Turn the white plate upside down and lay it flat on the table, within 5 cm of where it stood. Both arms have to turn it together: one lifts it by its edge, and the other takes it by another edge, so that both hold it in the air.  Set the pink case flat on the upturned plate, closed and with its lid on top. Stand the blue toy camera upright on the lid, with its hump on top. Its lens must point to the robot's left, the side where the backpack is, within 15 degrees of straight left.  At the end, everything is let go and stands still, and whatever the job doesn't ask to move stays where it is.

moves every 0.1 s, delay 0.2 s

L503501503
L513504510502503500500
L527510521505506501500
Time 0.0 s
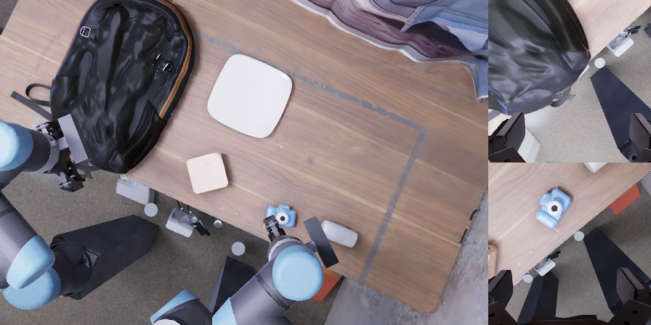C587 R522742216500600500544500410085 L408743263501600499539499408085

L546517533508510502500
L566525544511514502500
L586534551515518503500
L605542554517521503500
L586535542514517502500
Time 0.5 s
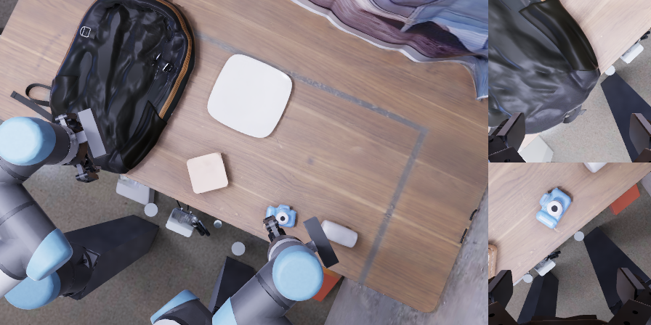C587 R522742216500600500544500410085 L418746270500600505533505406085

L597542539516518502500
L607549534517520502500
L622559530520522502500
L599549522516518501500
L605555514517519501500
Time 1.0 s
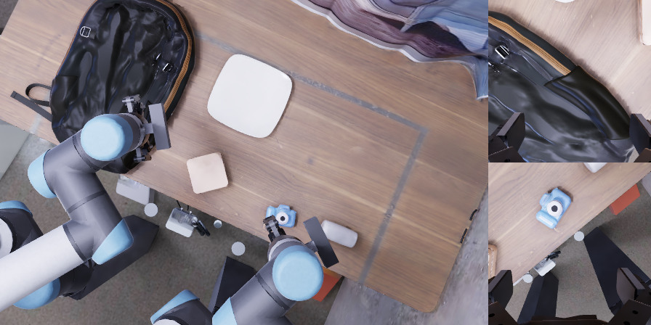C587 R522742216500600500544500410085 L447758284500598522513522403085

L607560506518519501500
L614567497519520500500
L590555495515516500500
L587557488516516500500
L581556482515515499500
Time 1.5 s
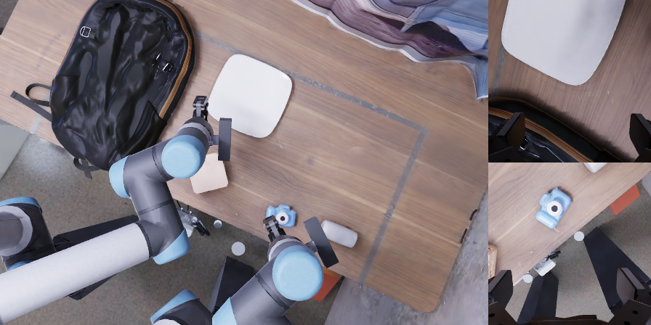C587 R522742216500600500544500410085 L480775289506592539494539408085

L578557478515515499500
L570555475514514499500
L558548476512512499500
L542537481509509499500
L526524487506506500500
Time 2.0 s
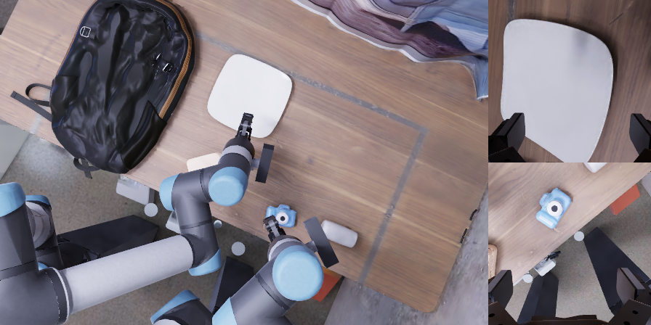C587 R522742216500600500544500410085 L505791284514585552481553418085

L515515492504503500500
L507508496
L503505498
L501503499
L500503499
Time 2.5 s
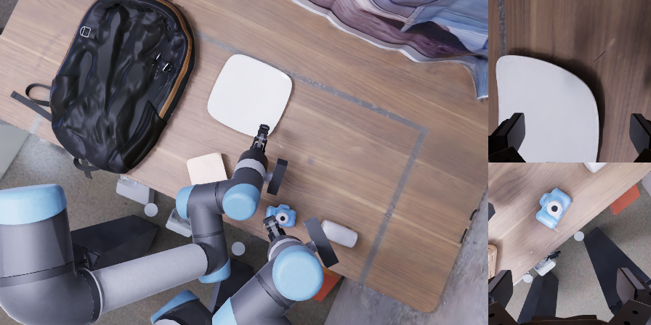C587 R522742216500600500544500410085 L513798280518581556476559423085

L500502499
hold
hold
hold
hold
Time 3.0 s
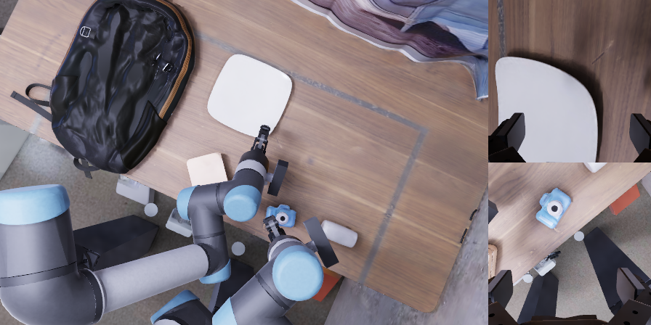C587 R522742216500600500544500410085 L513799280518581556476559423085

L499505501503500499460
L500510502507500498460
L500515503511500497460
L500518503513500496490
L500520503515500495460
L499521503515500495468
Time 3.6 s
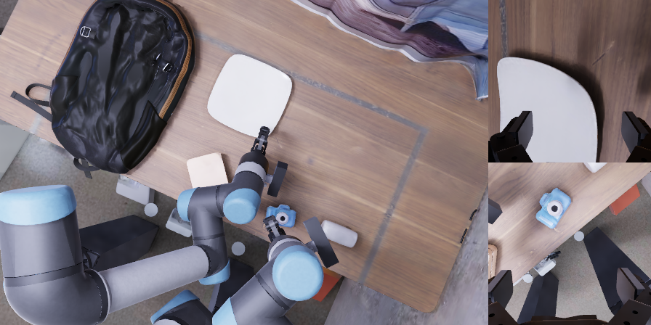C587 R522742216500600500544500410085 L514800280519578560477563426066

L499521504515500495481
L499520505514500496482
L500517507512500497492
L501514510509500498500
L502511512506500499500
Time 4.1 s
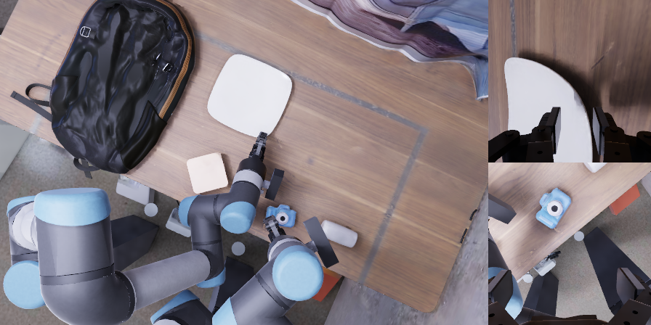C587 R522742216500600500544500410085 L514806282522566571481575436027

L503508513503500499500
L504505513
L504503513
L503501510
L502501507
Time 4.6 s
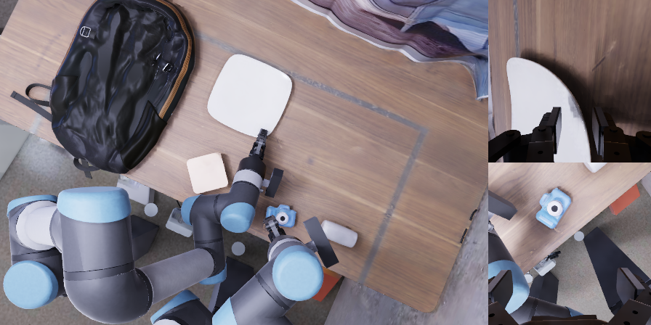C587 R522742216500600500544500410085 L515810285523562575482579441027

L501500504500500500473
L500500503500500500473
L500500502500500500473
hold
L500499501500500500485
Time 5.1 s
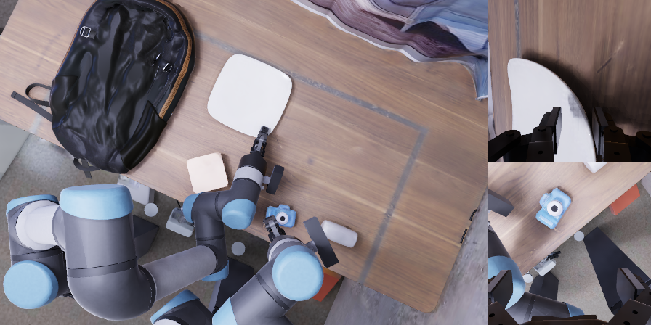C587 R522742216500600500544500410085 L515810286523562575482579441021

L500500501500500500491
L500500500500500500491
L500500500500500500491
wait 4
L500495500501500500491
L500490500503500499491
L500485500504500499491
L500480500506500498491
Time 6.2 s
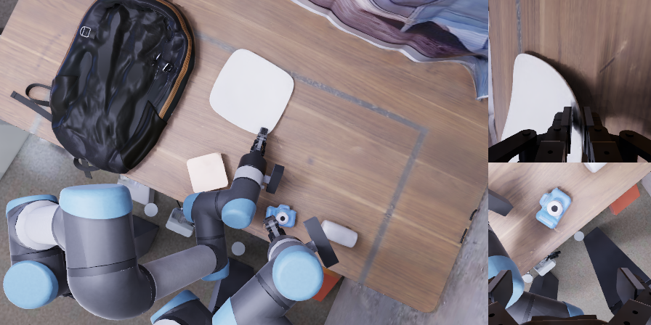C587 R522742216500600500544500410085 L515810287523561575482579441009

L500477500506500498492
L500476499507500498493
L500476499507501498493
L500475499507501498494
L500475499507501498495
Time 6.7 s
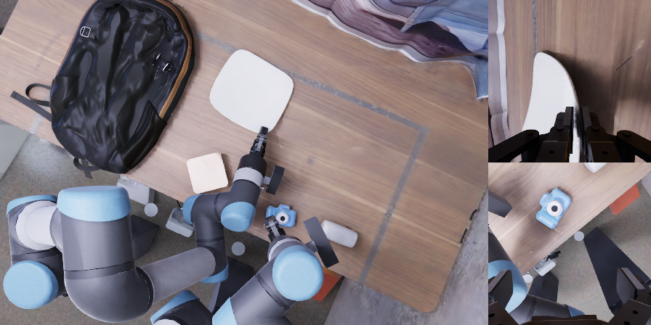C587 R522742216500600500544500410085 L515804287524556579483583446005

L499475499507501498496
L498475500507502499496
L497475500508503500496
L495475501508505502496
L493476501509507503496
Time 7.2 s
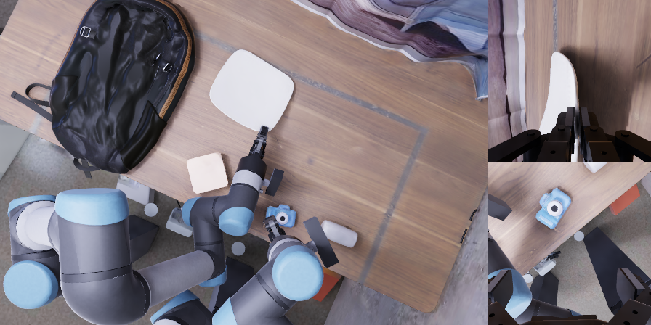C587 R522742216500600500544500410085 L515799287526551582484586452004

L491476502510509505496
L489477502511511507496
L486478502512514510496
L484479503513516512496
L486483503510513509496
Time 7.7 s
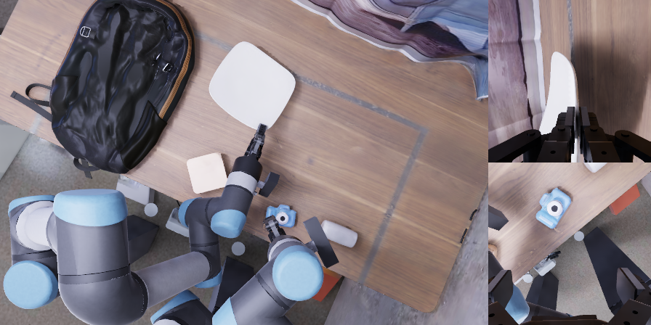C587 R522742216500600500544500410085 L513793288530545584476589461004

L485485503510514510496
L484486504510514512496
L486488503509512510496
L484488503510514512496
L483486504511515512496
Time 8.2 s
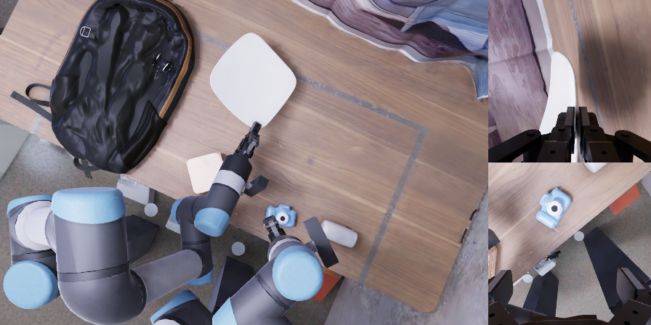C587 R522742216500600500544500410085 L509788289538539584461589476004

L486488503509513510496
L485486504510514511496
L484485504510515512496
L486487503509513510496
L484486503510514511496
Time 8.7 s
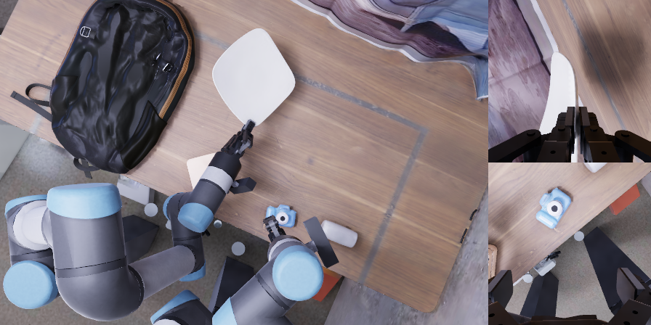C587 R522742216500600500544500410085 L505786290546537581448585491004

L483486503510515512496
L486487503509513510496
L484486503510514511496
L483485503510516512496
L486487503509513510496
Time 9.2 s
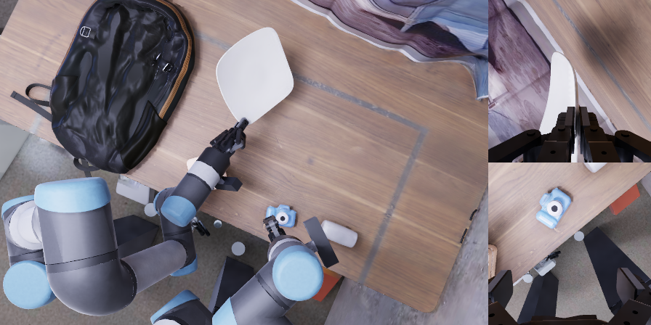C587 R522742216500600500544500410085 L501783290553535577437577508004

L484486503510514511496
L483486503511515512496
L486487503509513510496
L484486503510514511496
L483486503510515512496
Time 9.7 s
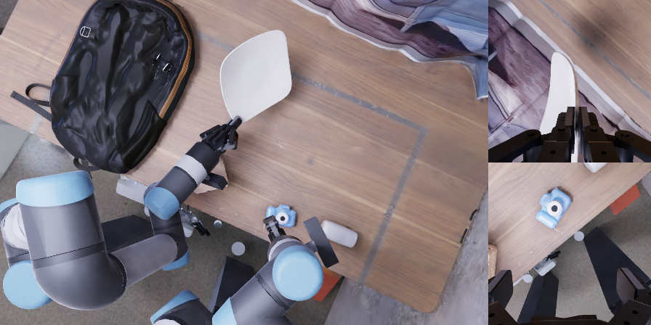C587 R522742216500600500544500410085 L496780291560535572431568525004

L486487503509513510496
L484487503510514511496
L483486503510516512496
L486488503509513510496
L484487503510514512496
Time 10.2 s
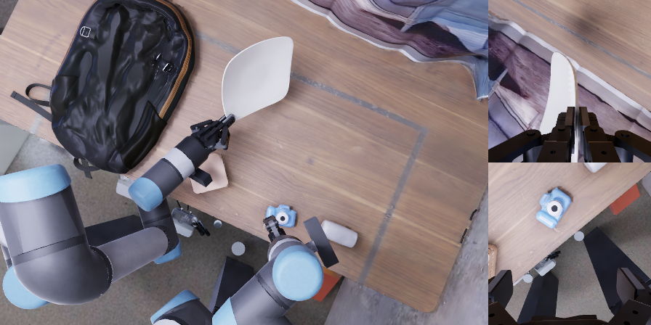C587 R522742216500600500544500410085 L492777292566536566428556541004

L483487503510515512496
L486488502509513510496
L484488503510514511496
L483487503510516512496
L485488502509513511496
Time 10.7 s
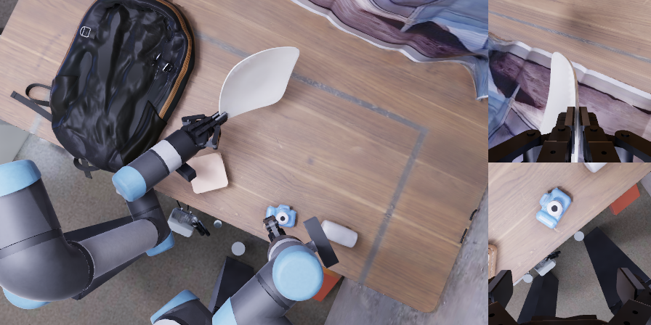C587 R522742216500600500544500410085 L488774293571539559429542557004

L484487502510514512496
L483487503511515513496
L485489502509513510496
L484488503510514511496
L483487503510516512496
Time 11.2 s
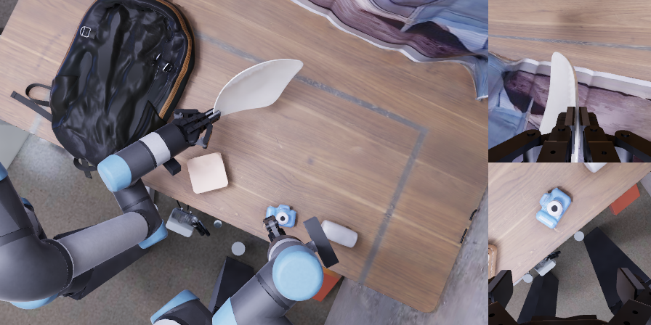C587 R522742216500600500544500410085 L484772294574542552435527571004

L485489502509513510496
L484487503510514512496
L483486503510515512496
L486487503509513510496
L490489502507510507496
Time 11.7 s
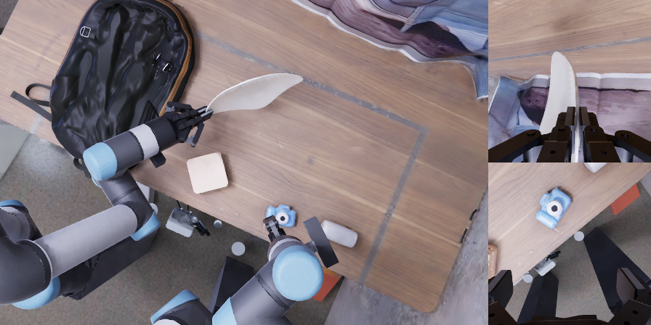C587 R522742216500600500544500410085 L478769295576548545445511583004

L494492501504506504496
L497493501503503502496
L499494501
L499495501
L500495501
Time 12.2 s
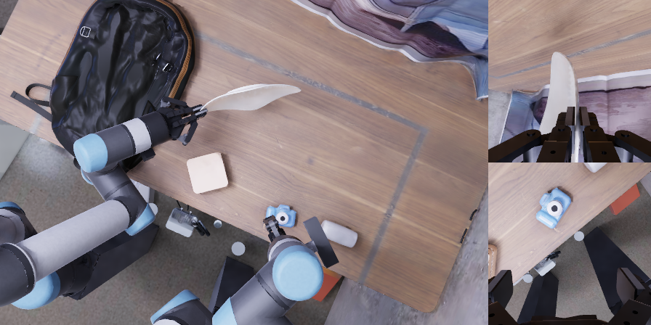C587 R522742216500600500544500410085 L476768295576551541451503587004

L500497500
hold
hold
hold
hold
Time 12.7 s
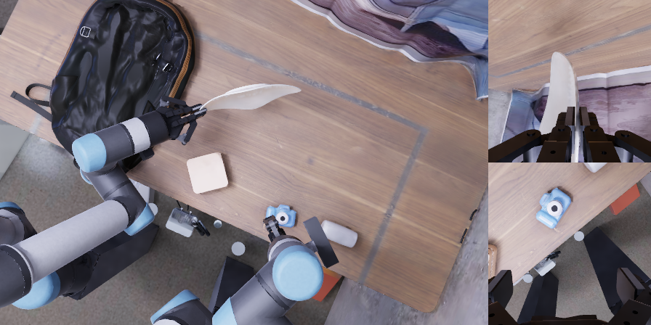C587 R522742216500600500544500410085 L476766295576550541452502587004

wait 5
R500498504500500501500
R501494516501501504500
R503488534502503508500
R504482557504505513500
R506478580505507519500
R506476601505509524500
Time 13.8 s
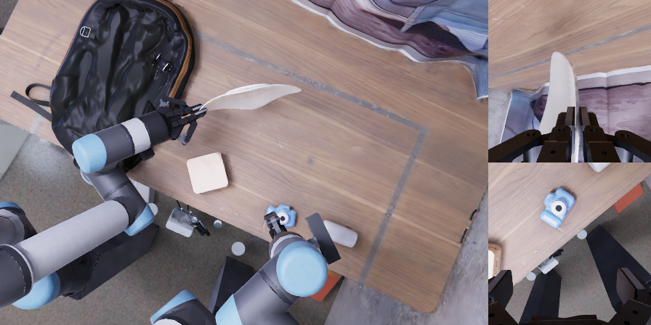C587 R523741221496600501543503410085 L476767295576550541451502587004

R506478619504511528500
R505483633503513531500
R503489606502510524500
R501496611500511525500
R499503613499511526500
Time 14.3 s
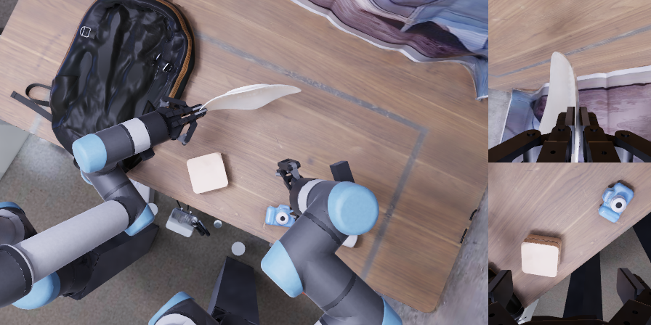C587 R524735253470595507531517406085 L476767295576550541451502587004

R497510619498512527500
R495516620497513528500
R493520611496512526500
R492521594496510522500
R493518571496508517500
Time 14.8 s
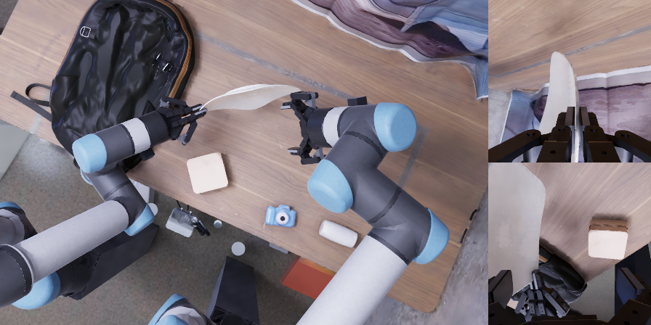C587 R524737287447584511514521403085 L476767295576550541451502587004

R495512546497505511500
R497508527498503506500
R498504514499502503500
R499502507
R499501504
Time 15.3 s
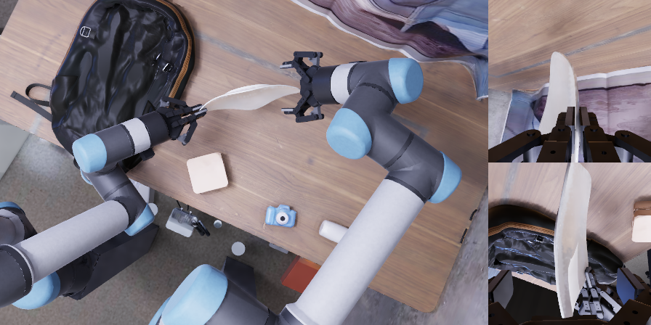C587 R522741304436576512505519402085 L476767295576550541451502587004

R499500503
R500500502
hold
hold
hold
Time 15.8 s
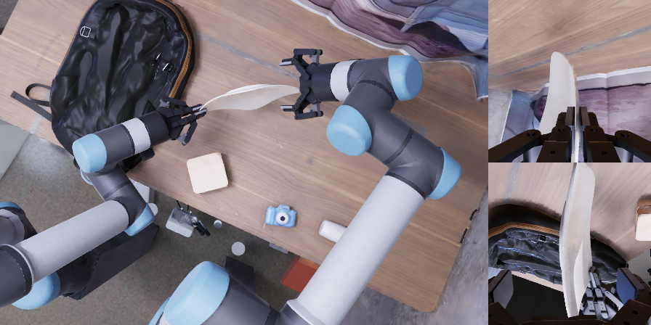C587 R522741304436576512504519402085 L476767295576550541451502587004

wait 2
R498503500500499500484
R496506501500499500484
R495508502500500500484
R494510502
R493511502499500501478
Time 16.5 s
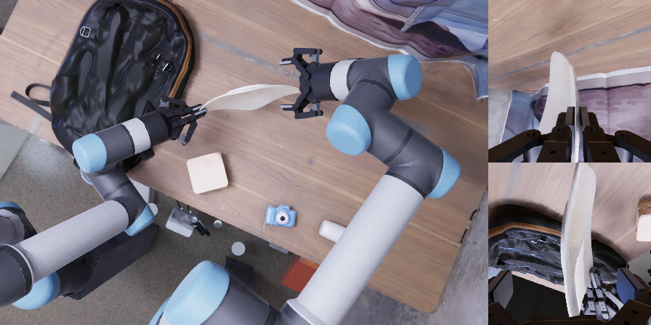C587 R522741305436576512504520402080 L476767295576550541451502587004

R493511501499500501484
R494510501499500501484
R494509501499500501468
R495509501499500501478
R495508501499500501484
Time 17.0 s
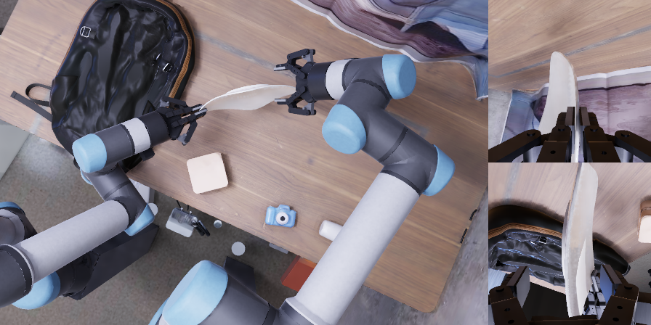C587 R520744306436576512504519402053 L476767295576550541451502587004

R495508500499500500484
R495507500499500500495
R496507500
R497506500
R497506500500500501485
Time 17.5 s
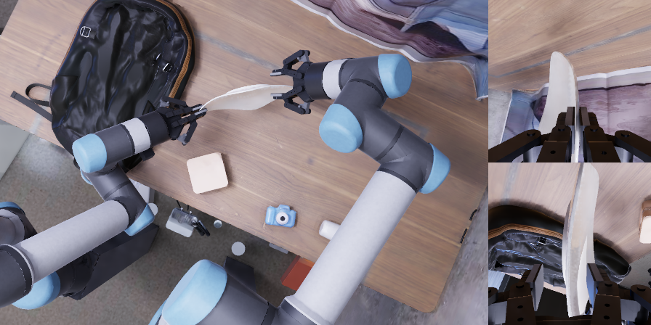C587 R519746306436576512504519402037 L476767295576550541451502587004

R497505500500500501484
R497505499499500501484
R497505499
R497506500499500500494
R497506500
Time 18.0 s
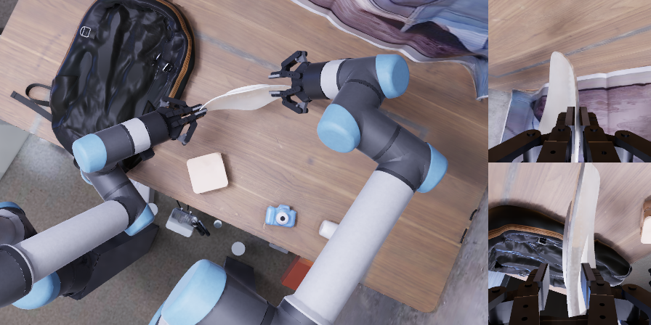C587 R518747306435575512504519402025 L476767295576550541451502587004

R497506500
R497506500
R497506499
R497505499
R498505499499500501478
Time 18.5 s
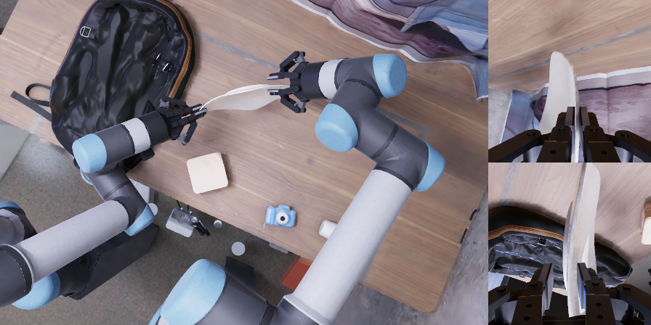C587 R517748307436576512504519402022 L476767295576550541451502587004

R498503499499500501478
R499503499499500501478
R499502499
R499502499500500500489
hold
